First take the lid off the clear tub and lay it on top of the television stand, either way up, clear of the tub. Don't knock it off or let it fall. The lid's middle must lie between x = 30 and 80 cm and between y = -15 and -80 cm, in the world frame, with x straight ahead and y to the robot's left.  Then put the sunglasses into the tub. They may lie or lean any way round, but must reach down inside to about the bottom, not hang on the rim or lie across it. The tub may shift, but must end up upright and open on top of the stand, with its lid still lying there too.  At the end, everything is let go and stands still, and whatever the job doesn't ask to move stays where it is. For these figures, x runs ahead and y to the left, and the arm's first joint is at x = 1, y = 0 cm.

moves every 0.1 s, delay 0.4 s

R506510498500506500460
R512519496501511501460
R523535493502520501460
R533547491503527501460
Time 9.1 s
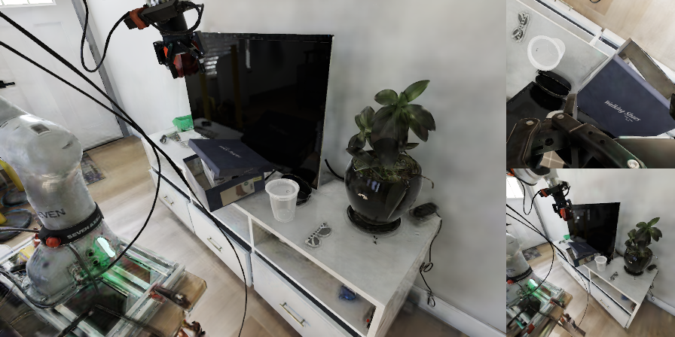C533 R453543438514599499405514529087e371475342

R538556490503533501462
R541560489503535501471
R541561490503536502481
R542561490503537502491
R542560490503537502500
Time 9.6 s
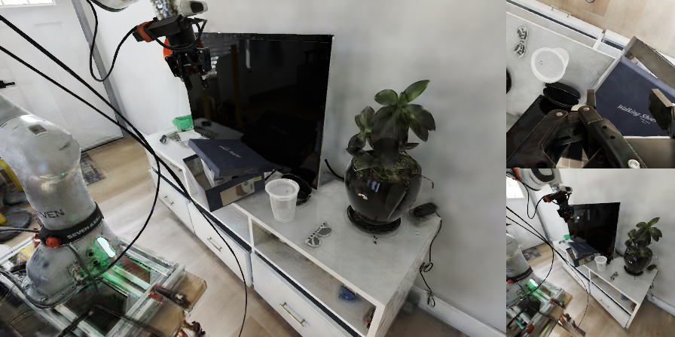C533 R458552435513599498412512547050e372473345

R541560491503538502500
R541561492503538502500
R541561493504538502500
R542561493504538502500
R544560493504538502500
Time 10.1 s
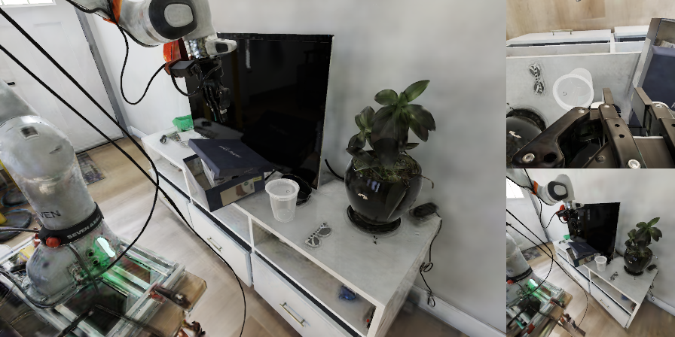C533 R473575430509599496441509580026e381471358

R546559493503538502500
R547560494503538502500
R548561494503538502500
R548562494503538502500
R547558494502535502500
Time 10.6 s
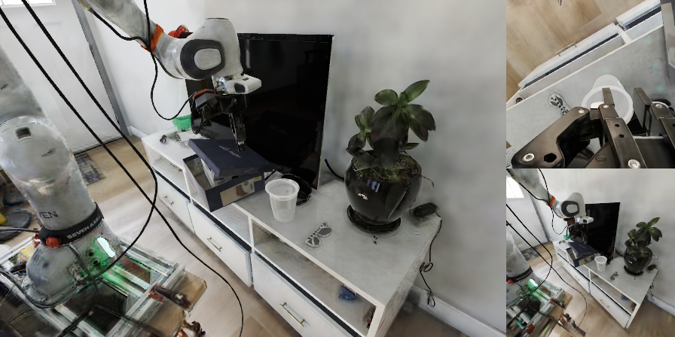C533 R486598425505600497483504598026e396472372

R545554495502533501500
R538543497501527501500
R531533499501521500500
R522519501501514500500
R516508503501508500500
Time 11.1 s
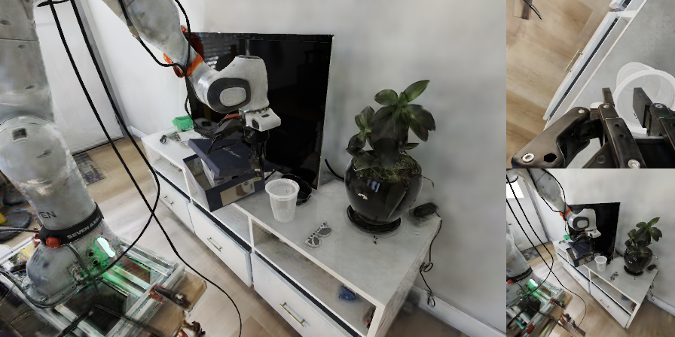C533 R499619421501600499527501596026e414479385

R511501503501505500500
R508498503501504499500
R506498502501503500500
R505498502501503500500
R504499501
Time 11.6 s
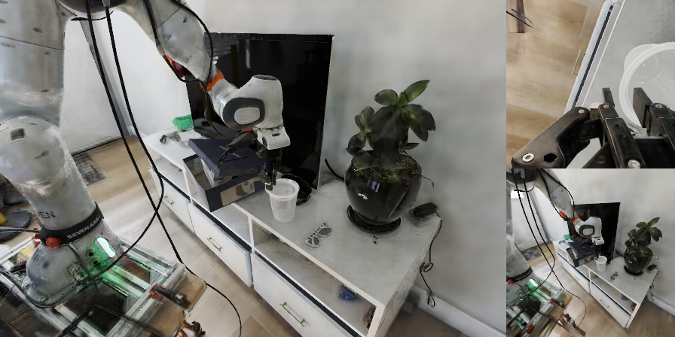C533 R507630420499600499545501589026e424487392

R502500500
R501500500
hold
hold
hold
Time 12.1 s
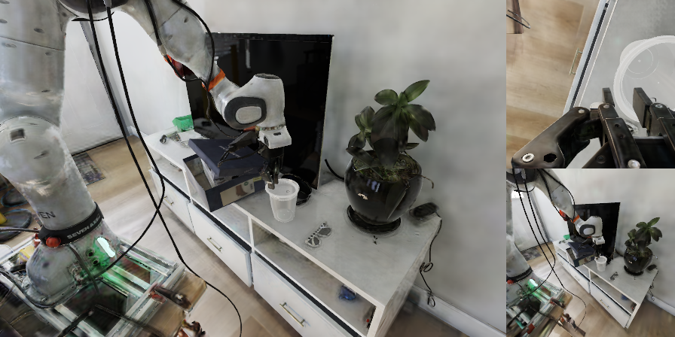C533 R509630421500600500548500588026e425487392

hold
hold
R499508500500504500500
R500517501500508500500
R500523501500507500500
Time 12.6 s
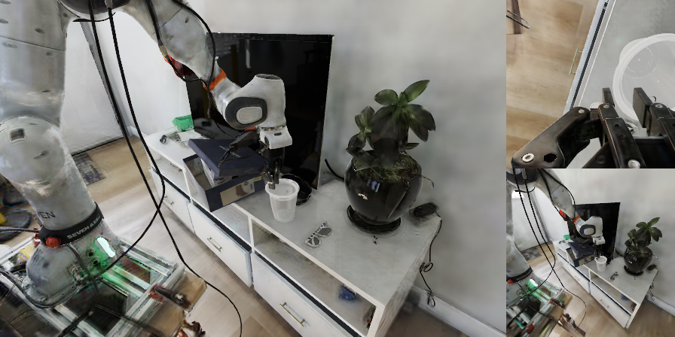C533 R509630421500600500548500588026e425487392

R502527502500504499500
R503527503
R504526504
R504518505
R504510505
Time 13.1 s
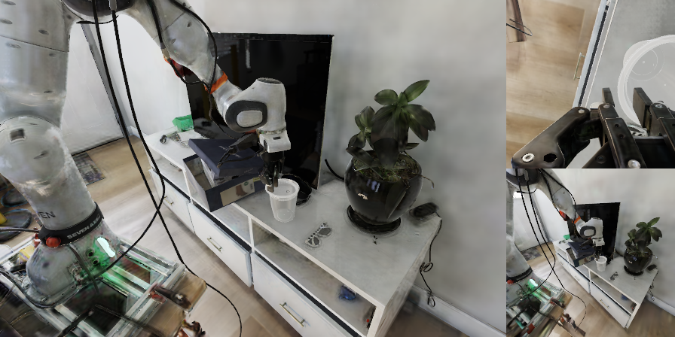C533 R508633420498600500553501585026e426489393

R504504505
R503502504
R502502504
R502502504
R501502503
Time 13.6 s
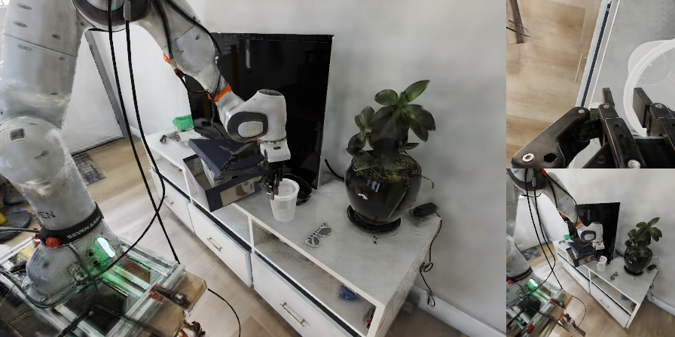C533 R508640420498600499555502584026e430493396

hold
hold
hold
R499499499
R498499499
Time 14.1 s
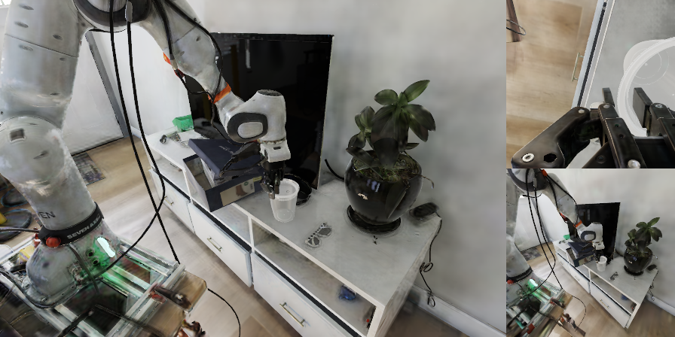C533 R509641421500600500554501584026e430493396

R498499499
R498499499
R498499499
R498499499
R499498500
R499498500
R499498500
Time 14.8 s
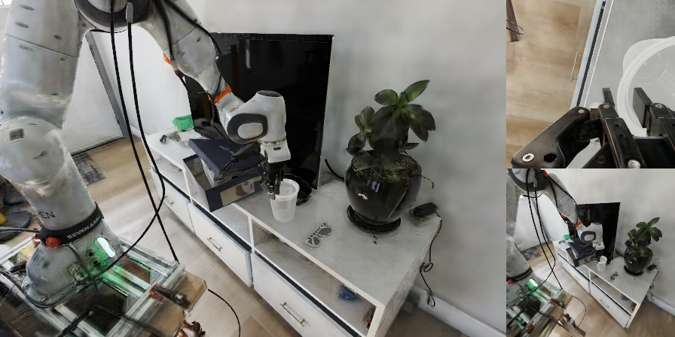C533 R509641421500600500555500584026e430493396

R499498500500500500474
R499498500500500500474
R499499500500500500477
R499499500500500500487
R499499500500500500489
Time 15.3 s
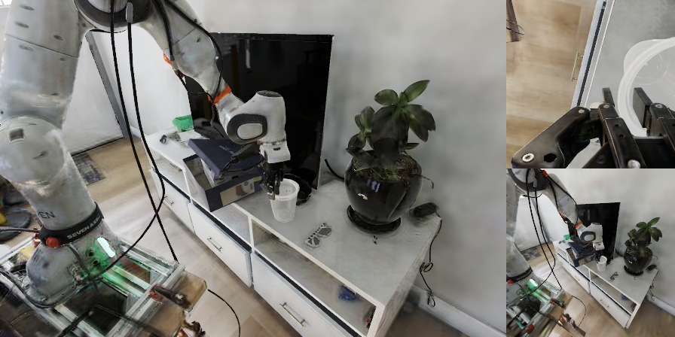C533 R509641421500600500554500584024e430493396

R500499500500500500490
R503485498500500500490
R506472495
R522467479
R535468462
R552480445
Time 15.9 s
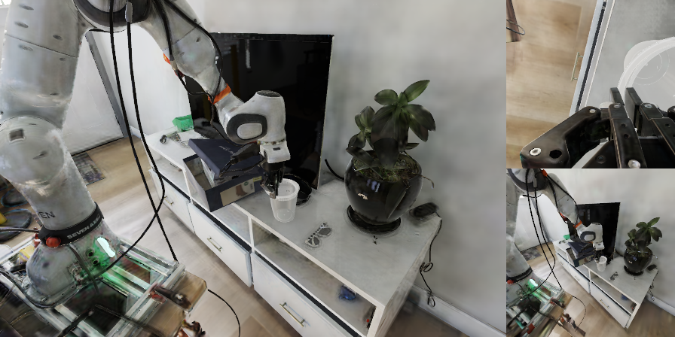C533 R509641421500600500554500584010e430493395

R564492435
R569510434
R572525437498500503490
R571545443498499503490
R570559448498499503490
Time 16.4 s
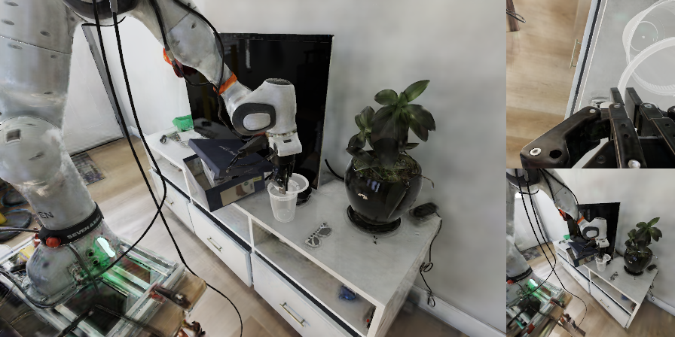C533 R519631411502600502555498584010e430491390

R568570453499499503490
R566576456
R560581463
R555584468
R540579482
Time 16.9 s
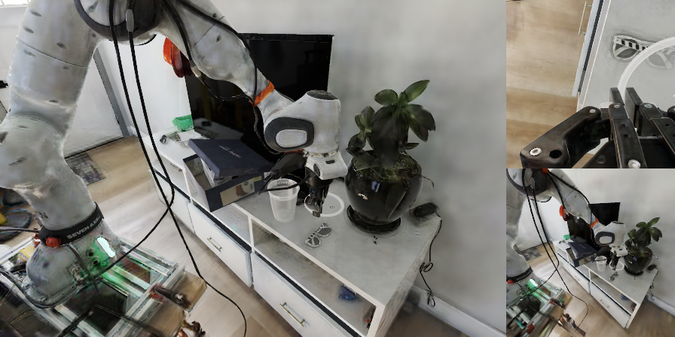C533 R541636386502600501555498584010e443502384

R527572493
R517559502
R512547506
R511530505
R509519503
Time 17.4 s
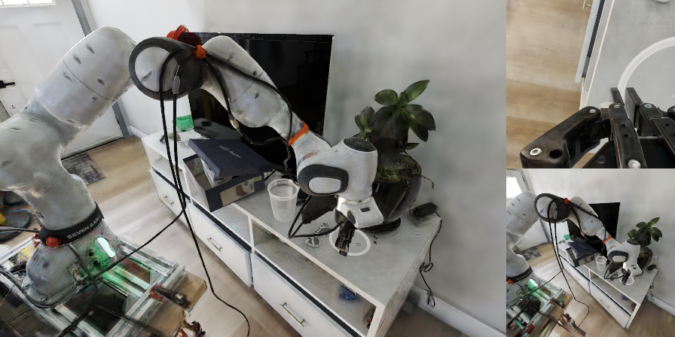C533 R556661372501600500555500584010e459526379

R508512501
R506510501
R504510501
R502511501
R502510501
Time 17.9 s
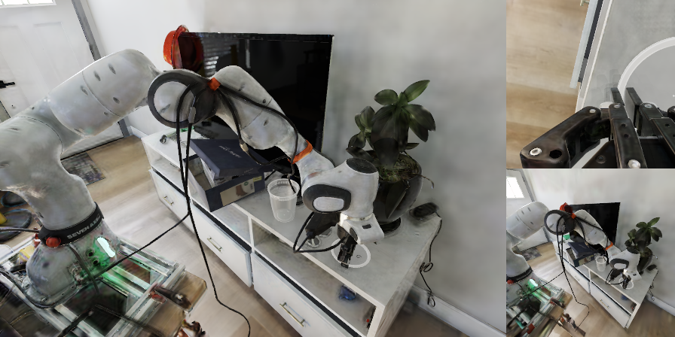C533 R559672372500600500554500584010e462538378

R503507501
R503503501
R502499501
hold
hold
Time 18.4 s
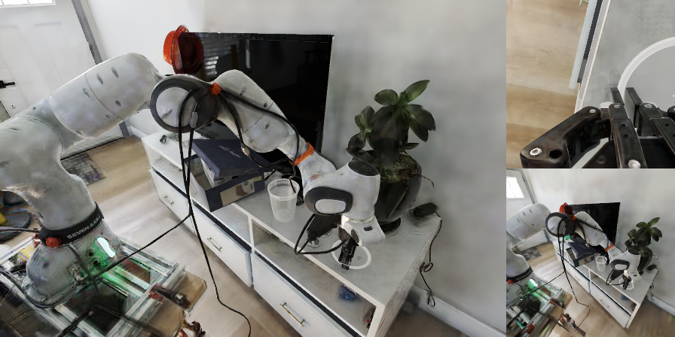C533 R559675372499600500554500584010e462541378

hold
hold
hold
hold
hold
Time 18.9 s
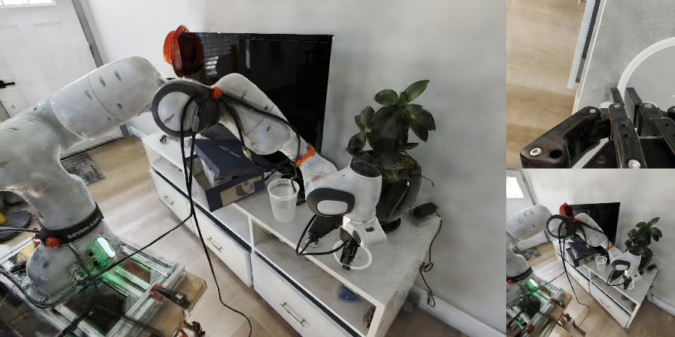C533 R560675373499600501554500584010e463542377

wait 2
R499499500499500500535
R499498500499500500535
R499498500499500500534
R499498500499500500524
R499498500499500500515
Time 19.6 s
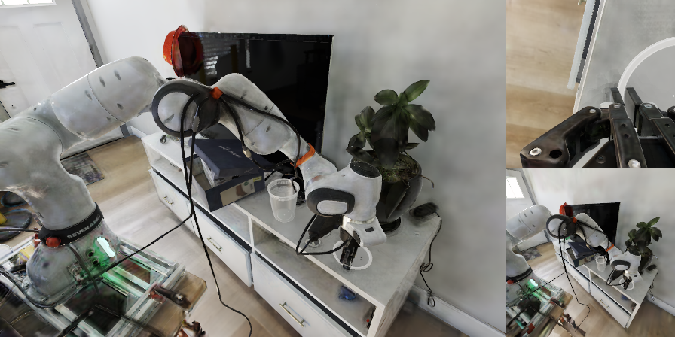C533 R560675373499600501554500584011e463542377

R499498499499500500506
R499498499
R498499498
R498499497
R498499497
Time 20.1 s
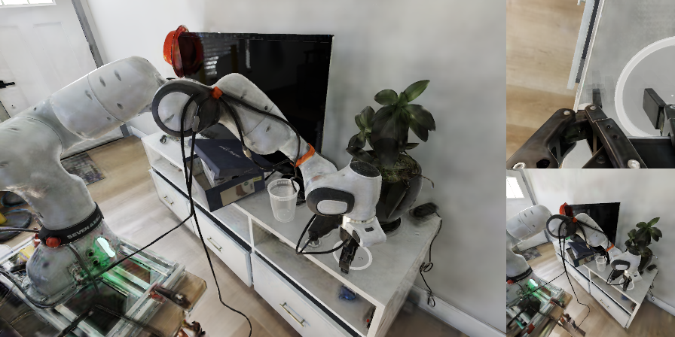C533 R560675373499600501555500584045e463542378

R499500497
hold
hold
hold
R500486500500499499523
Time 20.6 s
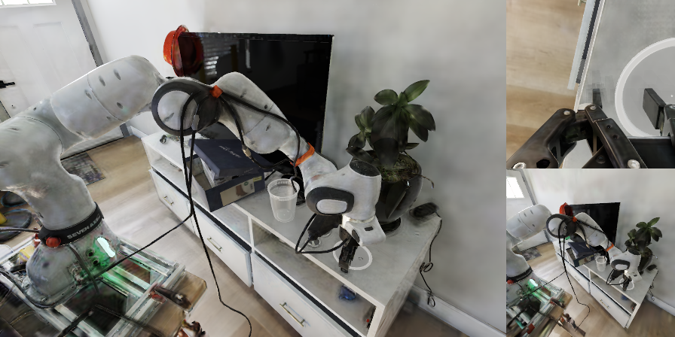C533 R560675373499600500555500584045e462542378

R500471501500499499523
R496461504501492496520
R491456508501485494511
R482466512501476491500
R475479517502470489500
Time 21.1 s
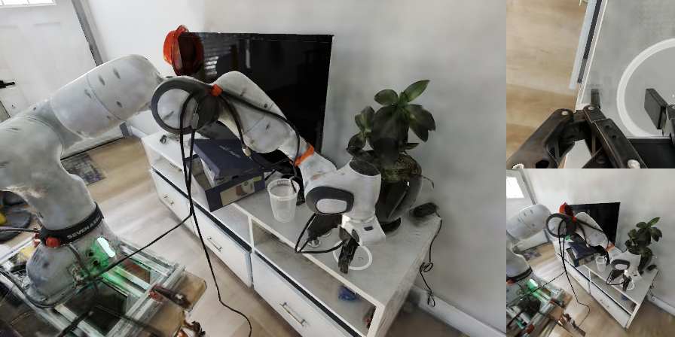C533 R560674373499600500555500584052e462540378

R470490520502467488500
R469496520502465487500
R470496518502465487500
R473494517503465486500
R475492515503465486500
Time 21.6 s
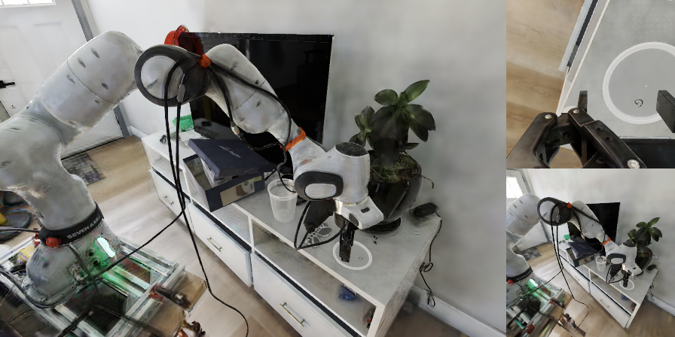C533 R558662376509600501536496593068e459526379

R477491515502465486500
R479490514502465485500
R480491514502465485500
R482491514502466485500
R483492513502466484500
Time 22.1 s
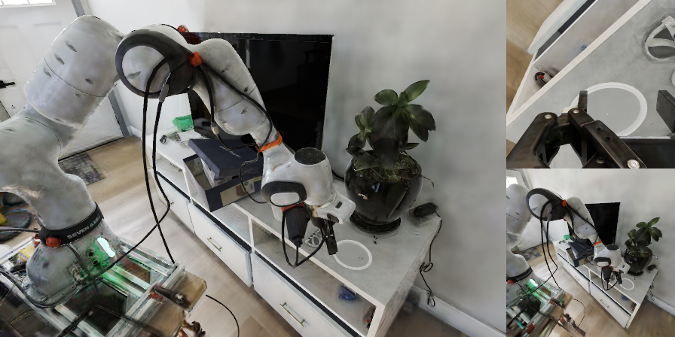C533 R548663384523597510494491599068e456518371

R487493512502469485500
R490496512503472485500
R496498509503478487500
R501499506503483489500
R507500503502490492500
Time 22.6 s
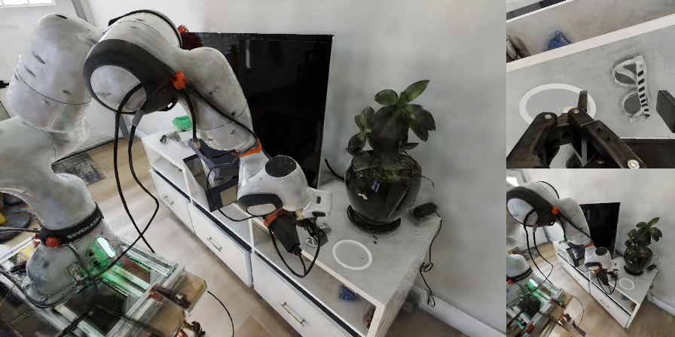C533 R537661391531592524451494587068e455516355

R512499500502494493500
R515499499502497495500
R515498498502499495500
R515499496501500496500
R515499495501500496500
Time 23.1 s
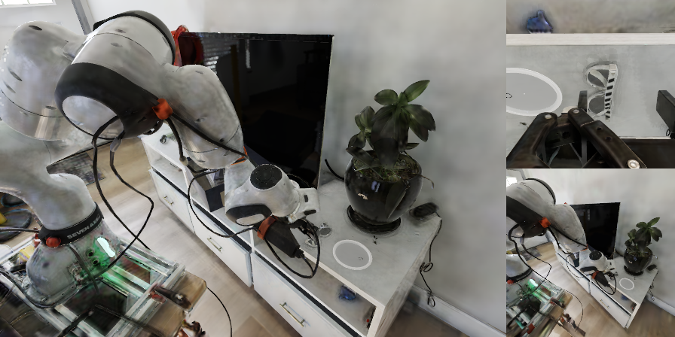C533 R531660395532589533431498572068e453518343

R514500496501500497500
R512501497
R509502499
R505502501
R502501502
